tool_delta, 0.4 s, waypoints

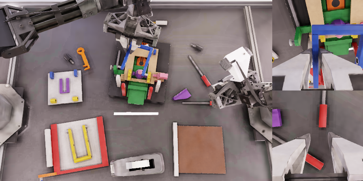R 271 722 238, -29 86 41, 85 3 52, 24. L -12 657 332, -9 97 -24, 96 1 -30, 8. Camera 798, 1 96 30, 100 -1 0

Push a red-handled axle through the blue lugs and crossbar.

R498506502497500498501 L523503524496498488492
